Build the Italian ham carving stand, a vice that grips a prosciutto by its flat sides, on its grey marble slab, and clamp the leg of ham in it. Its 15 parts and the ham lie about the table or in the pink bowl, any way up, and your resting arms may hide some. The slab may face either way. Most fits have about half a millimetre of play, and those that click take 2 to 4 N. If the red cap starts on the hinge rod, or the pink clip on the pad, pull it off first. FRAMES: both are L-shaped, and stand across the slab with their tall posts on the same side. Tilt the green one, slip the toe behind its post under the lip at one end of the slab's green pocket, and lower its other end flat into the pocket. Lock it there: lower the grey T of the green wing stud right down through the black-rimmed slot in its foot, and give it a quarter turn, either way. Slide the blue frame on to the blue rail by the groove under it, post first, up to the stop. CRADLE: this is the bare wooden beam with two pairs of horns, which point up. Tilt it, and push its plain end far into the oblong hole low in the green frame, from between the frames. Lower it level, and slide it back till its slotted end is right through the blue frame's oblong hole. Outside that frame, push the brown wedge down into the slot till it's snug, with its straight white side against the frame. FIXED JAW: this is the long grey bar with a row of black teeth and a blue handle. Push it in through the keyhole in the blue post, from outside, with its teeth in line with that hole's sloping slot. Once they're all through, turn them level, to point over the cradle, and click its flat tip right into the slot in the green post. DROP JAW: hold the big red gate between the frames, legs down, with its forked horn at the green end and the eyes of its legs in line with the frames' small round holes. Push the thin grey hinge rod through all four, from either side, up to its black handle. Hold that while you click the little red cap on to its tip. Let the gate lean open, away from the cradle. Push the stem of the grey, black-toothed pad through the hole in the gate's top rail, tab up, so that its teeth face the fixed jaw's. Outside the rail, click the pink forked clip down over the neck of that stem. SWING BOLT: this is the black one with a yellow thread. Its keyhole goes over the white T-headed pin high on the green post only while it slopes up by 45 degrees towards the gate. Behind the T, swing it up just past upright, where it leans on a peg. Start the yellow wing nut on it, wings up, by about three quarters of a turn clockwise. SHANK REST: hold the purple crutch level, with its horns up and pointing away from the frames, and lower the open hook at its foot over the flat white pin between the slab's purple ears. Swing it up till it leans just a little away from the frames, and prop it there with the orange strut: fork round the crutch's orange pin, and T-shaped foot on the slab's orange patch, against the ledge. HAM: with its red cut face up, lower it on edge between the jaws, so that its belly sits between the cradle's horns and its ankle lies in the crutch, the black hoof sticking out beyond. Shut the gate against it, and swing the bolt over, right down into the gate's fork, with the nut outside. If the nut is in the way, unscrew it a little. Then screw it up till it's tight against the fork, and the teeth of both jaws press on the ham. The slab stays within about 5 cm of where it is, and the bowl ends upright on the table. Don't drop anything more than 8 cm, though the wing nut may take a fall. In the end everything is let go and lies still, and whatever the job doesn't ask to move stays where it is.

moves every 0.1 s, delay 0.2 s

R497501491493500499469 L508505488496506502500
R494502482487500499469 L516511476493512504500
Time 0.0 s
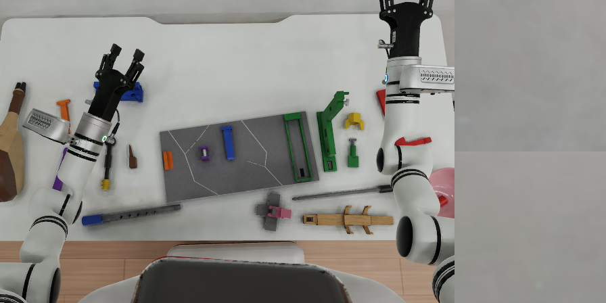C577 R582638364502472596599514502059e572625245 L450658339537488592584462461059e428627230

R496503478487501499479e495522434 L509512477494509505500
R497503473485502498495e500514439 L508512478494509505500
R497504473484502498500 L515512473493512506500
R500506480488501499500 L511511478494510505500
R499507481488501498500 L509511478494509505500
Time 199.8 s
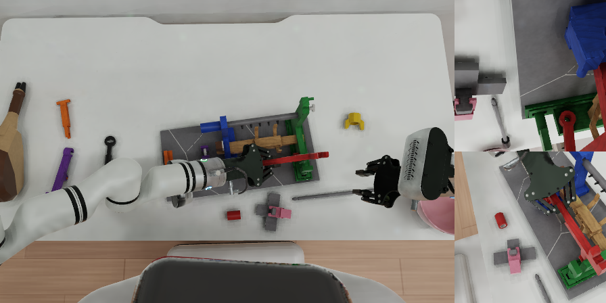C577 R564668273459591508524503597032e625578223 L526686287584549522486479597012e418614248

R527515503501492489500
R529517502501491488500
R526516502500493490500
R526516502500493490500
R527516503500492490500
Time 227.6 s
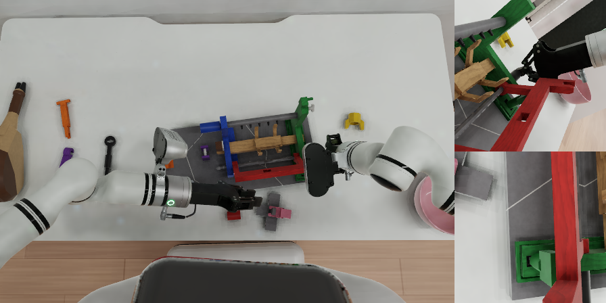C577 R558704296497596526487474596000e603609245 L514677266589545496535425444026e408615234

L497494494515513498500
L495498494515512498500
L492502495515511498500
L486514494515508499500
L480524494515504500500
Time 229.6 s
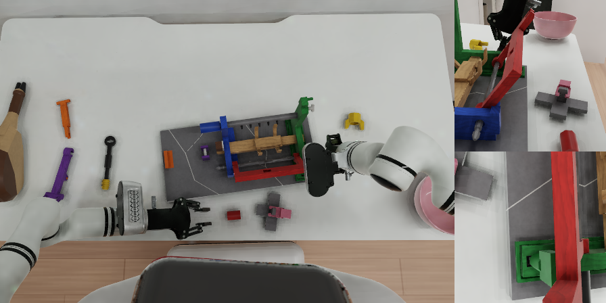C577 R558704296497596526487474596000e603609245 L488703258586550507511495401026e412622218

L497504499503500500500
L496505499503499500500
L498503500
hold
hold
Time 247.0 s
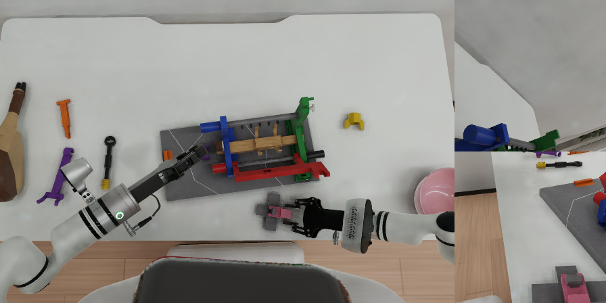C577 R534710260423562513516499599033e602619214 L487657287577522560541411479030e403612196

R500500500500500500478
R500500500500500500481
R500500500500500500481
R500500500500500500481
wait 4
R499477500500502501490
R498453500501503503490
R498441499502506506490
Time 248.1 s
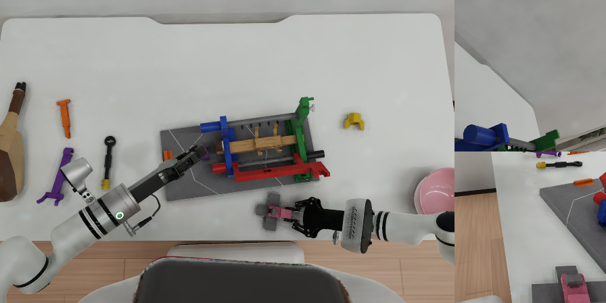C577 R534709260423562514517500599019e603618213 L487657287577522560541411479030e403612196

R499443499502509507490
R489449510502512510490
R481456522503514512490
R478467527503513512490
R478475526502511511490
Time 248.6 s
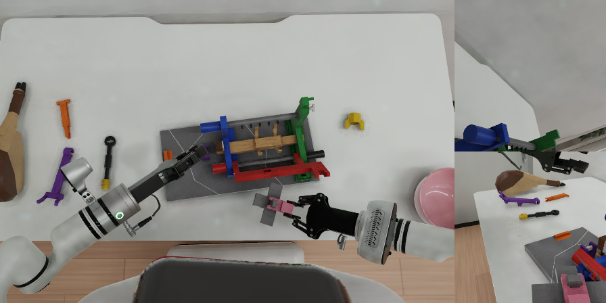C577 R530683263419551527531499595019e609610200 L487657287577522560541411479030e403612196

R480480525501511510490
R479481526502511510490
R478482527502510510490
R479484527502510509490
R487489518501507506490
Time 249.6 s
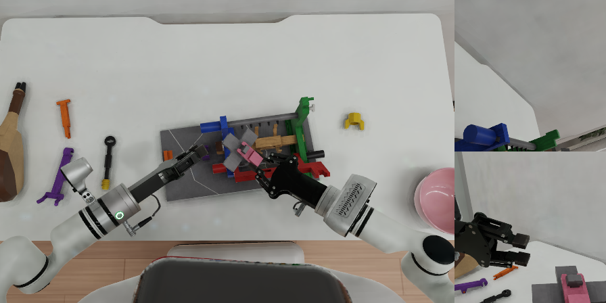C577 R512667285420527554557506582019e594621195 L487657287577522560541411479030e403612196

R496496508500503503490
R496497507500503502490e490505498
R495496506500503502490
R496497506501502502490
R496496506501502503490
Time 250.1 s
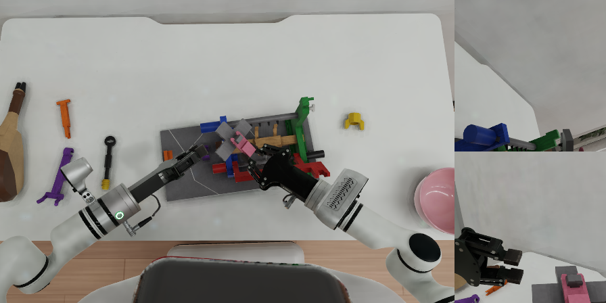C577 R509666289422523558561509579019e589624195 L487657287577522560541411479030e403612196

R498498504
R499497501
hold
hold
hold
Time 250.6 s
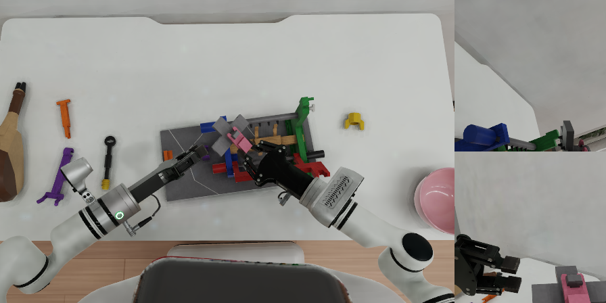C577 R507665291422521559562509578019e586625195 L487657287577522560541411479030e403612197

L504501509500500500493
L508501519499500499493
L513501523500500499495
L515502521
L511502512
L510502510
L510503510
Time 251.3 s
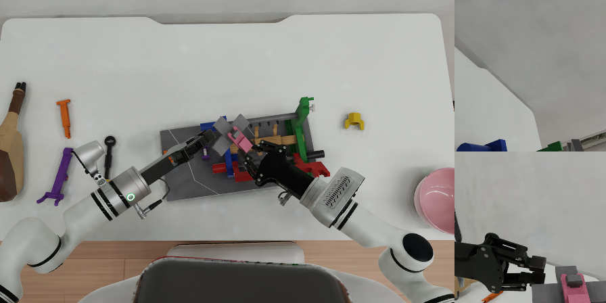C577 R507665291422520560562509578019e586625195 L492658295577521560541411479023e404615204

L510502509
L509502507
L505502504
L505501504
L505502504
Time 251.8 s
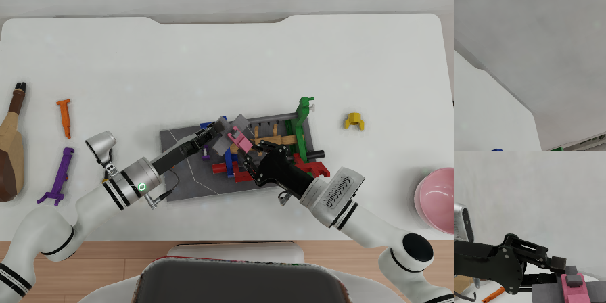C577 R507664291422520560562509578019e586625195 L496659299577521560540411479023e406618209

L505502503
L505502503
L505502504
L505502504
L503502502
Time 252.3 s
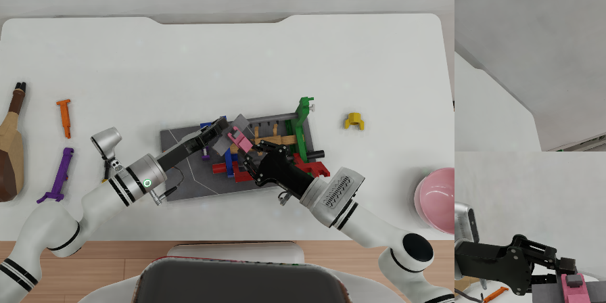C577 R507664291422520560562509578019e586625195 L498659301577521560540411479023e407619210

hold
hold
hold
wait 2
L500500500500500500478
L500500500500500500478
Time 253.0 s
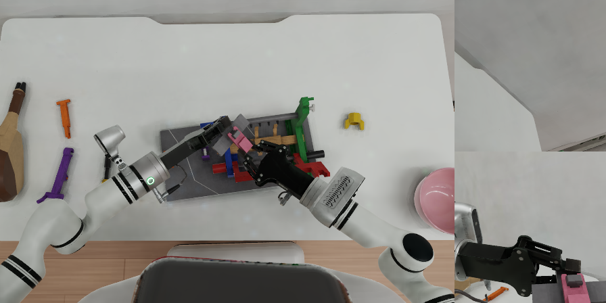C577 R507664291422520560562509578019e586625195 L499660302577521560540411479023e408619211

L500500500500500500488
L499500500500500500493
L499500500500500500493
L500500500500500500493
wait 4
R502502499
R504504497
R505505496
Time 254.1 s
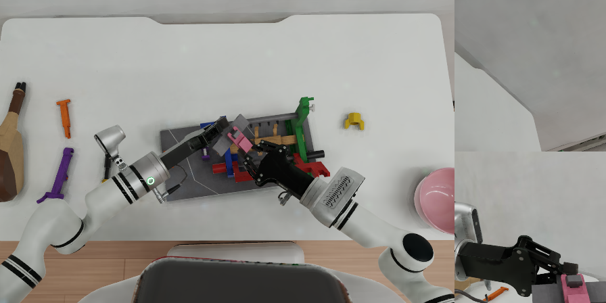C577 R508664291422520560562509578020e586625195 L499659302577521560540411479009e408619211

R505506496 L498500501
R507508494 L498500502
R509510492 L498500503
R509511492 L497500503
R504506496 L501499498
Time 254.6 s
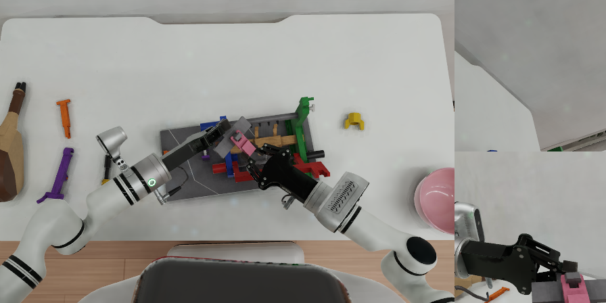C577 R510666289422519560562509578020e586625194 L499660301577521560540411479009e408619211

R504505497 L502499498
R505505496 L502499499
R505506495
R505506495e505497499
R504505496e505497499
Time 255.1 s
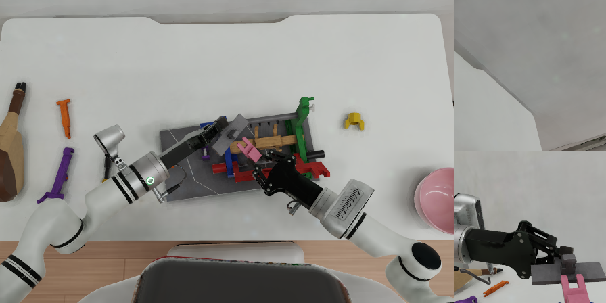C577 R512668286422520560562509578020e585624192 L498660302577521560541411479009e408619211

R503504497
R501502499
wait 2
R508501499494500498490 L494489508503497504493
R516500498489500496490 L488477516506495508493
R521499498489499494490 L485471519508495509493
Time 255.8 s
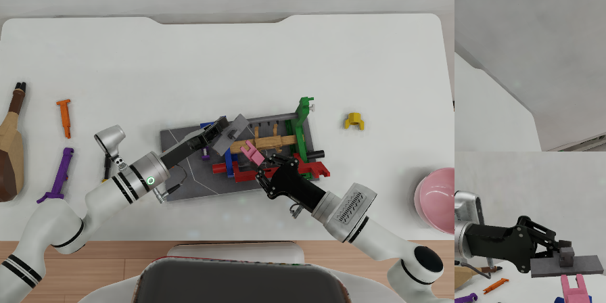C577 R514670285423521560563512577020e588623192 L498659302576521561542411479009e407619212

R523499497488499493490 L482475520509495511493
R525499498487500493490 L481476521509495513493
R520499498490500494490 L485481517507496511493
R523500498489500493490 L485488515507497513493
R527499497485500493490 L481493516507496517493
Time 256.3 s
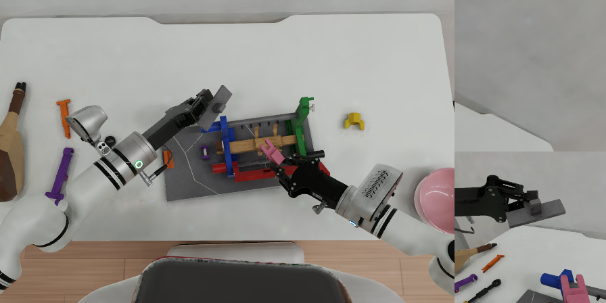C577 R524669284426540554565526571020e606611198 L491646312566525570558423473009e400612216

R533497499484501490490 L479496516506497520493
R533497499484501490490 L481500512505499520493
R533496500486501490490e519441543 L483505507503501520493
R533496501485503490490e509444538 L485509504502503520493
R532496499485503490490 L489512499501505520493
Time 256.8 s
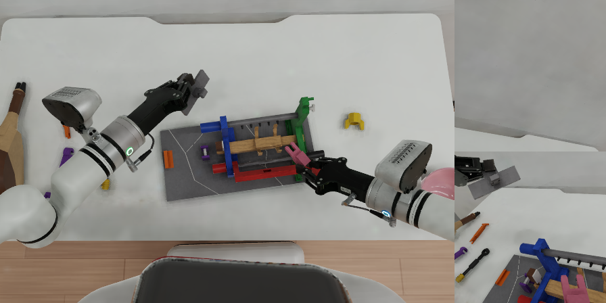C577 R538668282433562541571539559020e623586216 L482645318554538575579447469009e393601228

R532495500486502489490 L492515496501507519493
R532496499485504489490 L498517491500510517493
R531495501486504489490 L500518489499511517493
R532495501486505489490 L504518485499513515493
R532495502486506489490 L508517483500515513493
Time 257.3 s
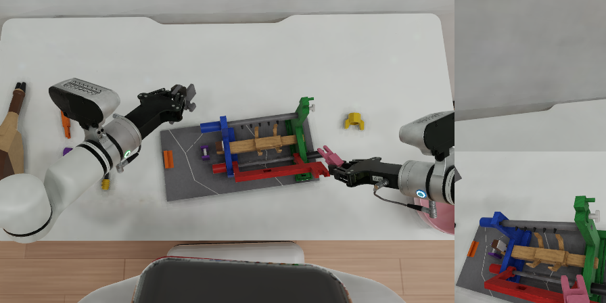C577 R553667280448582524582541539019e623563232 L478654314548555569588476458009e392588242

R519496503493502494490 L512519480500516511493
R506497504 L514519480500517510493
L519516479501518508493
L521514478502519506493e506505506
L525513478503519503493e504512501
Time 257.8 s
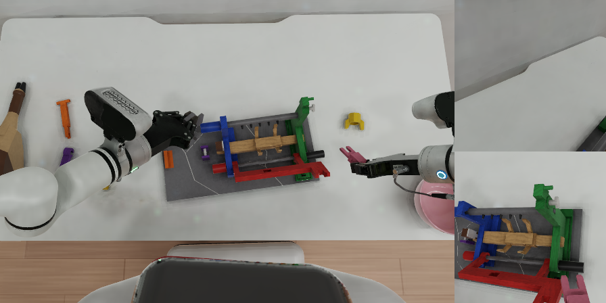C577 R562665281458590514588537529020e620554238 L483664304552566554576493435009e395581251

L526513477503518501493
L526511478505519500493
L528508480506519499493
L528506483508518497493
L528505483509517496493e503527489
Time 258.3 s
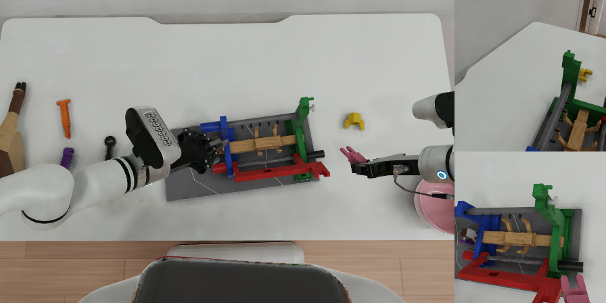C577 R563665281458590514588537529020e620554238 L496669293565565539549503413009e398585253

L527503486510515495493
L527501488510513493493
L525501491513513493493
L523501492513512492493
L522501495513510492493
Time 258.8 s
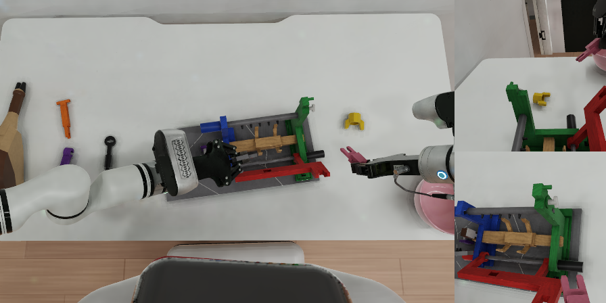C577 R563666281458590514588537529020e620554238 L510670286580553529523519404009e401598247

L521502497514508491493
L519505500515506491493e527542464
L516509502515505491493
L510507500508503494493
L507507499502501496493
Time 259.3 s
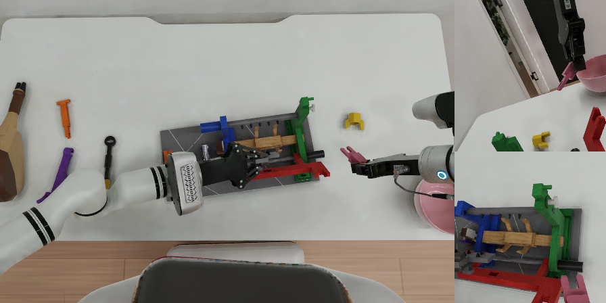C577 R563666281458590514588537529020e620554238 L519671286590533527511544411009e409616233

Re502504497 L505508501504501498493
Re502504497 L504510501504500498493
R500501498 L504508500503500497493
R499501498 L504507501502500498493
L504507501502500498493
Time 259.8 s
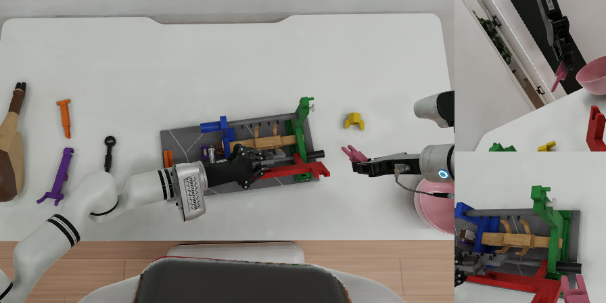C577 R563665281458590514588537529020e620554237 L522675286593526527510552415009e418624229

L503506501503501498493
L503505501502500498493
L503502501
hold
hold
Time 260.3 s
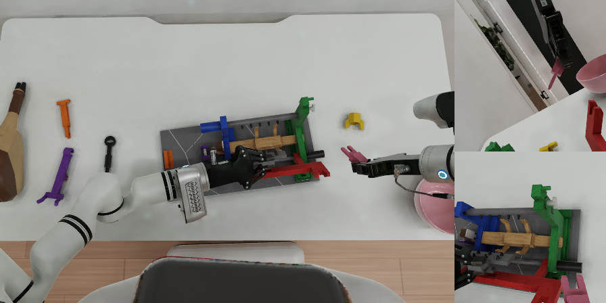C577 R563665281458590514588537529020e620555237 L523679286593522528511555418009e424626229

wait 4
L499500500501501500506
L499499501
L499501499
L500502496
L500504495
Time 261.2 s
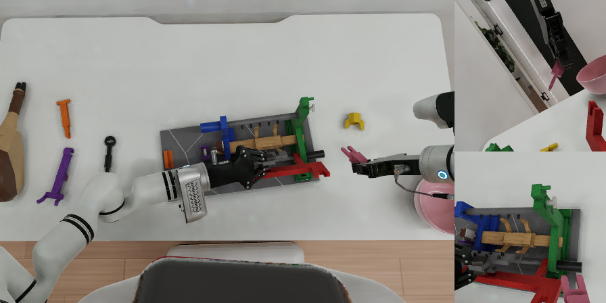C577 R563666281458590514588537529020e621555237 L524679286594522527511556418009e425626229

L501504494
L501504493
L501504493
L500503495
L500502497
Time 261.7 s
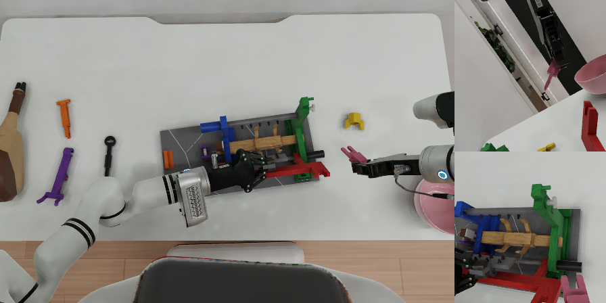C577 R563666281458590514588537529020e621555237 L524680285594522528511556418009e425627228

L500501498
L500501498
L500501498
L500501498
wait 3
L501502497
L501503495500500501500
L501504494
L500503495
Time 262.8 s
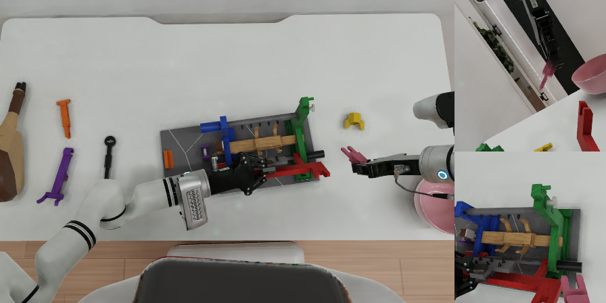C577 R563666281458590514588537529020e621555237 L524681283594522527511556418009e425627227

L500503495
L501504494
L501503496
hold
hold
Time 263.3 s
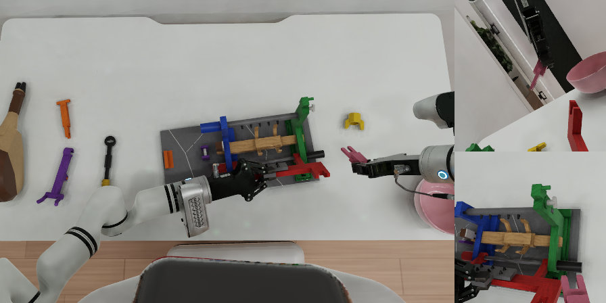C577 R563666281458590514588537529020e621555237 L524683280594522527511556418009e426628225

hold
L500500501500499500514
L500500501500499500514
L500499501500500500511
hold
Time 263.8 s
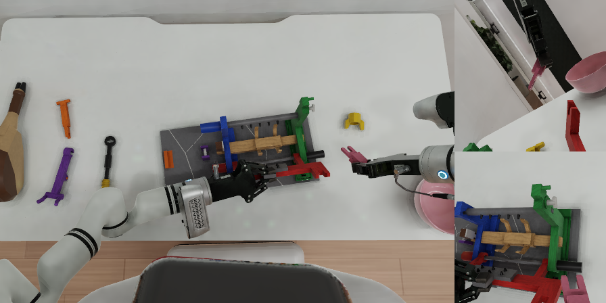C577 R563666281458590514588537529020e621555237 L524683280593523528511556418016e426628224

hold
hold
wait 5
R488498495497501496490 L486497496
R476496490494502492490 L471494493498500501500
R468491493495497491490 L462495492497499501500
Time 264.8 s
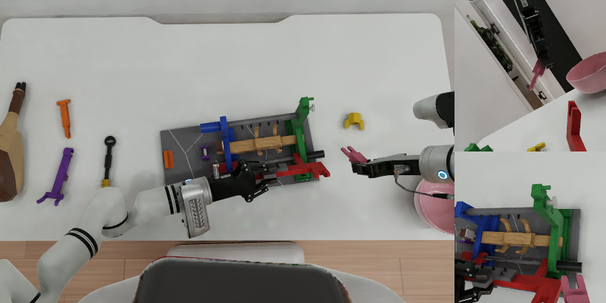C577 R563666280459590513589537526020e620554239 L524682280594522527511556418022e425627224

R467492495496496490490e479500535 L462496495494499503500
R465496490494497489490e478512538 L463497497489498504500
R470498489495497491490 L468498500491498504500
R471503489494498492490 L469502500491498505500
R469507488493499490490 L469504500488498505500
